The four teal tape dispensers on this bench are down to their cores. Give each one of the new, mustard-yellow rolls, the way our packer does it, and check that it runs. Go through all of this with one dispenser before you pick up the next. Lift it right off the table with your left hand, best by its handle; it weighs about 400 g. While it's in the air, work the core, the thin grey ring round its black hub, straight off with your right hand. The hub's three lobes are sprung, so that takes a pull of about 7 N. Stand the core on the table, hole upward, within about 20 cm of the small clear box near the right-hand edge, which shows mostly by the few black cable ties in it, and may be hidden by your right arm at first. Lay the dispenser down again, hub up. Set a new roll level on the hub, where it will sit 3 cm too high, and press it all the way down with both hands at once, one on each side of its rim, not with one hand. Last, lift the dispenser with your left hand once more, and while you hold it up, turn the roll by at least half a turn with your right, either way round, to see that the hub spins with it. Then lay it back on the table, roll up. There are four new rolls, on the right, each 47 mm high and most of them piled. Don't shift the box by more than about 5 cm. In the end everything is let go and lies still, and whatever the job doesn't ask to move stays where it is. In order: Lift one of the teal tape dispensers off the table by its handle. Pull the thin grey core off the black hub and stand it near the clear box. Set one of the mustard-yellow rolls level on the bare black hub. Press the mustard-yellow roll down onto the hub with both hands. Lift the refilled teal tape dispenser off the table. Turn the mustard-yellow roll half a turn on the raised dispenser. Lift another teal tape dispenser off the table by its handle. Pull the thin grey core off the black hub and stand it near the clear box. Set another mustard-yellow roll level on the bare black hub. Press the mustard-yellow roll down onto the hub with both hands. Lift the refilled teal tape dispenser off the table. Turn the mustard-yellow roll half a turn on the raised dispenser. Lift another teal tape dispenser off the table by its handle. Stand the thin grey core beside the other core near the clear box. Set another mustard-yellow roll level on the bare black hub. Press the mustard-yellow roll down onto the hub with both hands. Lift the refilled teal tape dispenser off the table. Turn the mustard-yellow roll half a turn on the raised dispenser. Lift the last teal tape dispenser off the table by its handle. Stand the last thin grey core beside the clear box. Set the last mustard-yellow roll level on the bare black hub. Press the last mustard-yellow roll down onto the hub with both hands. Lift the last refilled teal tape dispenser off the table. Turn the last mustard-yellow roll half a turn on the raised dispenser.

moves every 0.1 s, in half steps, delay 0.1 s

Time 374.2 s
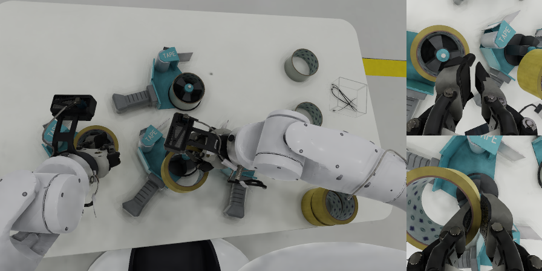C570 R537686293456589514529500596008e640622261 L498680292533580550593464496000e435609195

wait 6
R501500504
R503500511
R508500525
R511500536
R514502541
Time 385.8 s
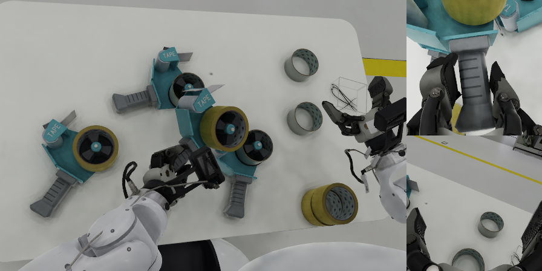C570 R614650325456506590588481544120e681596222 L538675292542557571548552429036e445621208

L592420590547520535490
L592420590549518536490
L594420591549520534490e577530584
L592420590549520536490
L588420589548518537490
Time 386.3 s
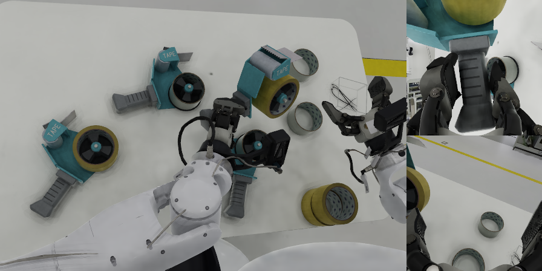C570 R614650325456506590588481544120e681596222 L559659314538540583510588453036e462630228

L586422583545518535490
L582424580543518532490
L561442559533514523490
L542456538521510514490
L522476518511504507490
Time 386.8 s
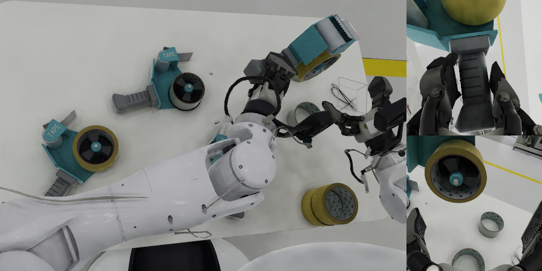C570 R614650325456506590588481544120e681596222 L575646330541525588481596482036e475628245

L513480507
L508484502
L508484502
L508484502
L508484502
L504488501
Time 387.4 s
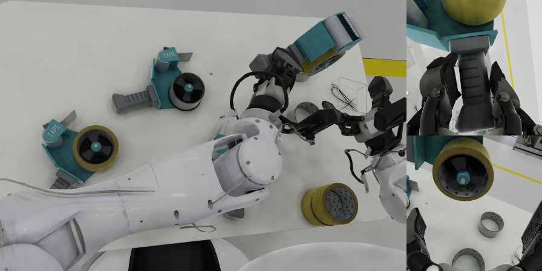C570 R614650325456506590588481544120e681596222 L576645331541523588480597484036e476628247

L502492501
L502494501
L502496501
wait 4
R492500506
R484500512
